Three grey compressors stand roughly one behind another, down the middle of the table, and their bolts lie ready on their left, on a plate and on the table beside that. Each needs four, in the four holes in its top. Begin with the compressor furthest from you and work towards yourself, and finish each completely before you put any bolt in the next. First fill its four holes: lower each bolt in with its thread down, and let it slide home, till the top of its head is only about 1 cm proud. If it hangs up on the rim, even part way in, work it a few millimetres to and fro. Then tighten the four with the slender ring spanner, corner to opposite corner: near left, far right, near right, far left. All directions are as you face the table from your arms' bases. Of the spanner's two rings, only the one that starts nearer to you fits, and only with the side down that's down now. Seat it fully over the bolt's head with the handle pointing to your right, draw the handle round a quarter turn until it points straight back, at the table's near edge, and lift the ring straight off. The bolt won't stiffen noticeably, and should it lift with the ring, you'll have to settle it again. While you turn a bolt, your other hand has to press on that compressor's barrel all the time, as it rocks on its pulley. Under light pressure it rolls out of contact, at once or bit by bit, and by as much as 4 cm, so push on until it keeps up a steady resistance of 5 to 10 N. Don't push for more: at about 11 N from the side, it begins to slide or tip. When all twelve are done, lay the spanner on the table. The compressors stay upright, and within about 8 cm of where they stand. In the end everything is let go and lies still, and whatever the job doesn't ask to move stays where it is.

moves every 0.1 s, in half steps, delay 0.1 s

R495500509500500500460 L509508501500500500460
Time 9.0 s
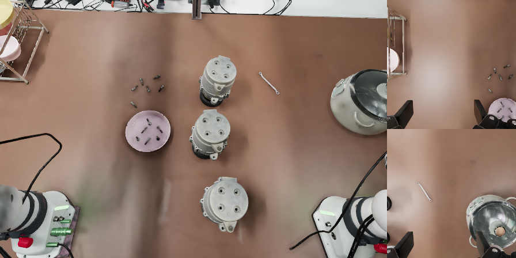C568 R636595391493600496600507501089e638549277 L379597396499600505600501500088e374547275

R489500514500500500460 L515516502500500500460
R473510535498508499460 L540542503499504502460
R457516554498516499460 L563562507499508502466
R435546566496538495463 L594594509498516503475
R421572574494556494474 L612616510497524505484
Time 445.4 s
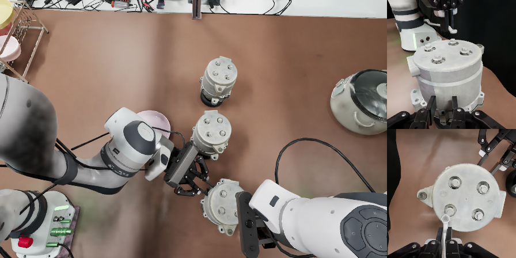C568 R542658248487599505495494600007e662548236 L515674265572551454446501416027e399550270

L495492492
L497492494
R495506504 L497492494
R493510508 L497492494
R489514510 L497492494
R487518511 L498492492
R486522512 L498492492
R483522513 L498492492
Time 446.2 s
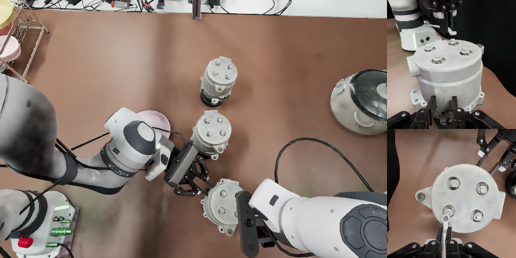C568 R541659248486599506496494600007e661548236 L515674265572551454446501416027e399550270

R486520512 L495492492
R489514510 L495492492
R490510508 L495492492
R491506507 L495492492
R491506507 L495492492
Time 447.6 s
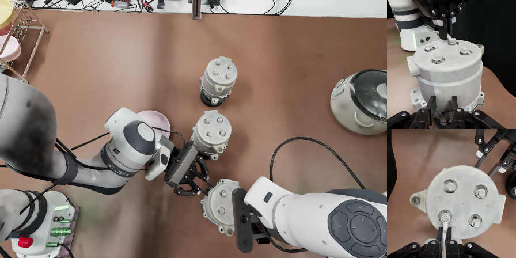C568 R540662250486599505496494600007e657547236 L515674265572551454446501416027e399550270

R496502502 L495492492
R496502502 L495492492
R496502502 L495492492
R496502502 L495492492
R496502502 L495492492
R498504499496508500493 L495492492
R500504496493518500493 L494492494
R501504491490536501493 L494492494
R500504488488552500493 L492492493
R499504486487568502493 L492492493
R498504483487578502493 L491492495
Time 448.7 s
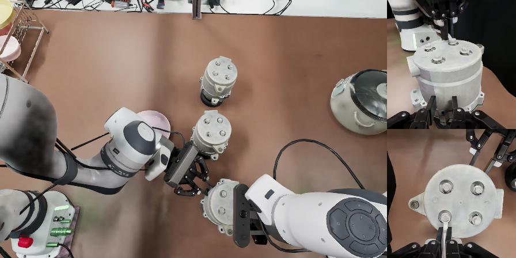C568 R540662249486599504512498599007e657547235 L515674265572551454446501416027e399550270

R497504482487582502493 L491492495
R497504482487584502493 L491492495
R497504482487586502493 L492492493
R496504484486586501493 L491492495
R495504485486588501493 L491492495
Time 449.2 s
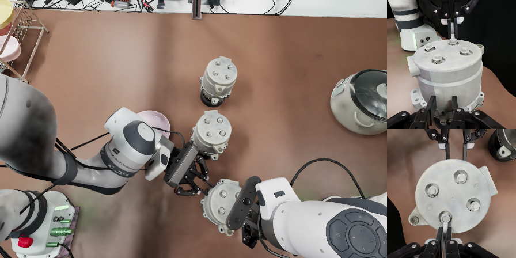C568 R538662246486599504557505582007e656548230 L515674265572551454446501416027e399550270

R494504487486588501493 L492492493
R493502489487588499493 L494492494
R494504490487586499493 L491492495
R493502491487582499493 L494494494
R495502492487576499493 L492494493
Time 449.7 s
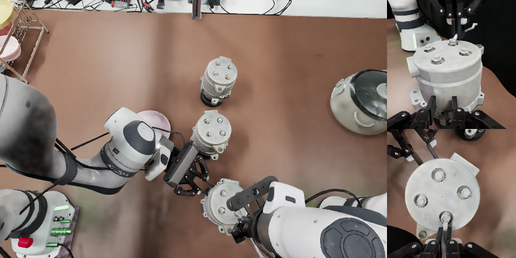C568 R536661244486599505590511542007e654548225 L515674265572551454446501416027e399550270

R497504494487566499493 L492494493
R499504495488558497493 L492494493
R501504494490546497493 L492494493
R504504493490536497493 L492494493
R505506491492526498493 L492494493
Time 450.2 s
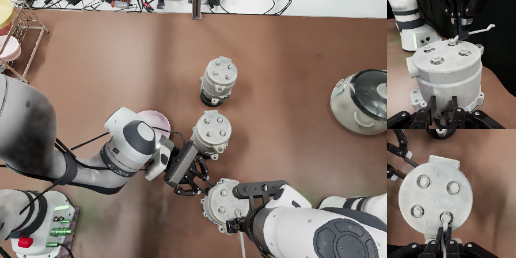C568 R534661244486599505599514507007e652549222 L515674265573551454446501416027e399550270

R507506492493520496493 L492494493
R507506492495514497493 L492494493
R510506492496510495493 L492494493
R510506492496508495493 L492494493
R510506492496506495493 L492494493
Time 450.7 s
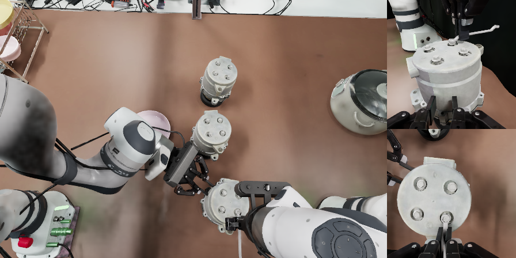C568 R534661244486599505599514499007e651549221 L515674266573551454446501416027e399550270

R510506492496506495493 L493494491
R510506492495506497493 L492494493
R510506492495506497493 L492494493
R510506492495506497493 L491494492
R510502492496506495493 L491494492
R511498490496506495493 L491494492
R512492491496506495493 L492494493
R512486491496504495493 L492494493
R512480491495504497493 L492494493
R513476489495504497493 L492494493
R513472494498494496493 L492494493
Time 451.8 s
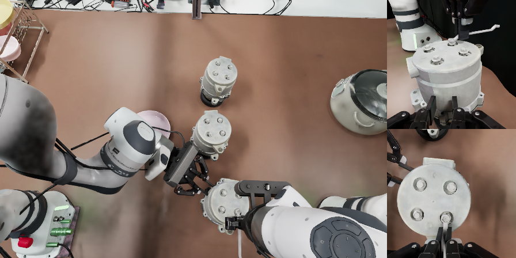C568 R534661244486599505599514498007e651549221 L515674266573551454446501416027e399550270

R512468495498484496493 L492494493
R510468506501462494493 L493494491
R510470515504444493493 L493494491
R508474521508426491493 L493494491
R507478520506414490493 L493494491
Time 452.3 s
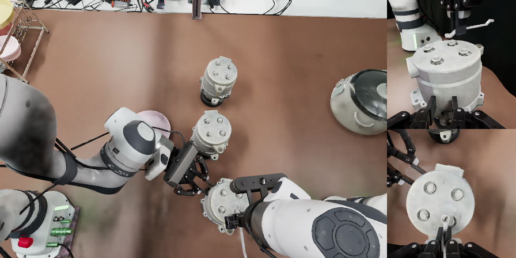C568 R533657248487599505598512516007e651549222 L515674266573551454446501416027e399550270

R506484517507406488493 L493494491
R505488515505404487493 L493494491
R504492514505402487493 L493494491
R502492513505402487493 L493494491
R502494513504402486493 L493494491
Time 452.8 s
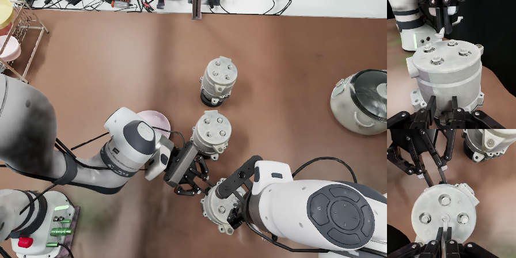C568 R533655255488599506573505568007e650547227 L515674266573551454446501416027e399550270

R501494514504402486493 L493494491
R502496513503408488493 L494494490
R502496513503416488493 L496494491
R501498510502428489493 L496494491
R502498508501438491493 L496494491
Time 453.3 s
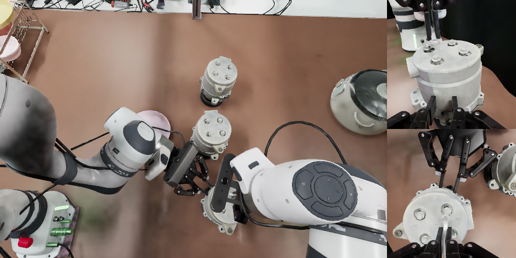C568 R531655261491599505526497597007e647545233 L515674266573551454446501416027e399550270

R503500502500452493493 L496494491
R504502498500462493493 L496494491
R504500493499474495493 L496494491
R504500489499482495493 L496494491
R503496488498488496493 L496494491
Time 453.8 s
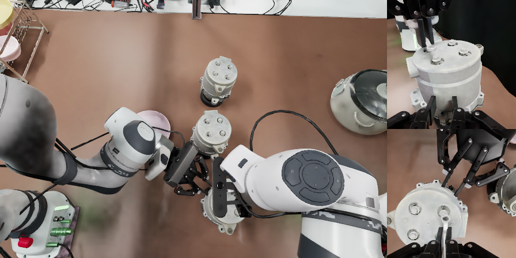C568 R531657264493600505501495600007e644544236 L515674266573551454446501416027e399550270

R504494486499490497493 L496494491
R504492486498492499493 L496494491
R504492486498494499493 L496494491
R504492486 L496494491
R503492488 L496494491
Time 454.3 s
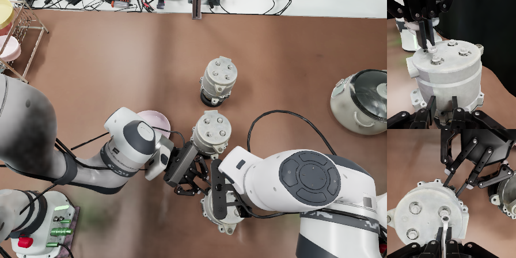C568 R531657264494600505497495600007e643544236 L515674266573551454446501416027e399550270

R504492489 L496494491
R504492489 L496494491
R504492489 L496494491
R503492488 L496494491
R504492486 L496494491
R504492489 L496494491
R505492491 L496494491
R505492491 L496494491
R505492491 L496494491
R505492491 L496494491
R505492491 L496494491
R505492491 L496494491
R505494491 L496494491
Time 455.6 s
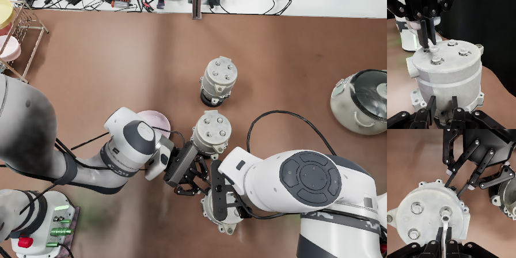C568 R531657263493600504496496600007e644544237 L515674266573551454446501416027e399550270

R506494494 L496494491
R505496496 L496494491
R505496499 L496494491
R505496499 L496494491
R505496499 L496494491
R505496499 L496494491
R505496499 L496494491
R505496499 L496494491
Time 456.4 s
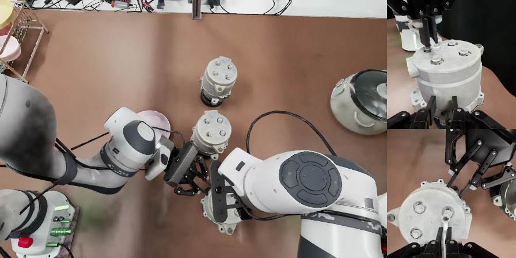C568 R531657262494600504496496600007e644544237 L515674266573551454446501416027e399550270

R504498498 L496494491
L496494491
L496494491
L496494491
L496494491
R499506502 L496494491
R498512503 L496494491
R495518504 L496494491
R493522508 L496494491
R492528509 L496494491
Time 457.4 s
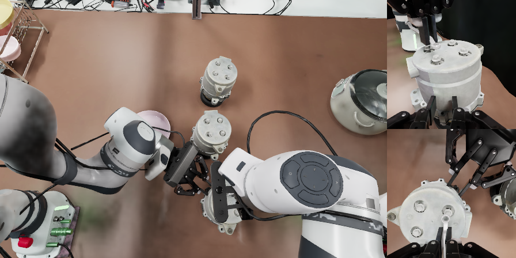C568 R531657262494600504495496600007e644544237 L515674266573551454446501416027e399550270

R488530512 L496494491
R488526512 L496494491
R486520512 L496494491
R488516512 L496494491
R488514512 L496494491
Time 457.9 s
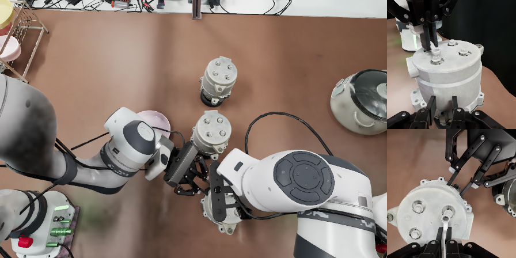C568 R532659262496600503496497600007e642544238 L515674266573551454446501416027e399550270

R488512512 L496494491
R488512512 L496494491
R488512512 L496494491
R488512512 L496494491
R488512512 L496494491
R491512511 L496494491
R496510507 L496494491
R498506503 L496494491
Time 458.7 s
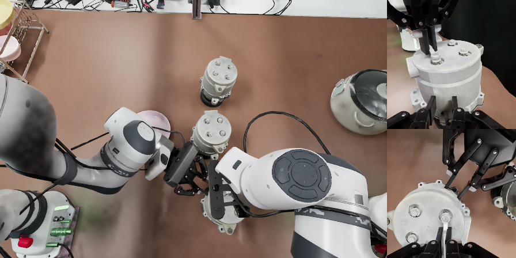C568 R530660263494600503496497600007e641544238 L515674266573551454446501416027e399550270

L496494491
L496494491
L497494489
R501502498498510499493 L497494489
R500502496496520500493 L497494489
R501502491493538500493 L497494489
R501502487490554501493 L497494489
R499502481487570502493 L497494489
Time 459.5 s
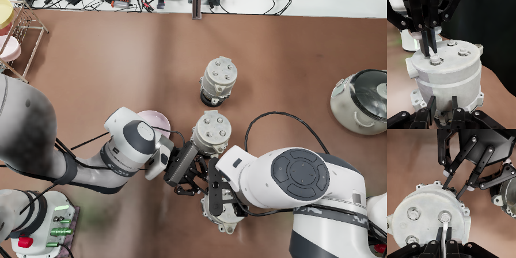C568 R530660264494600503504498600007e641544238 L515674266573551454446501416027e399550270

R497502477486578501493 L495494488
R497502477486584501493 L494494490
R495502476487586499493 L494494490
R495502476487588499493 L494494490
R493500477487590499493 L494494490
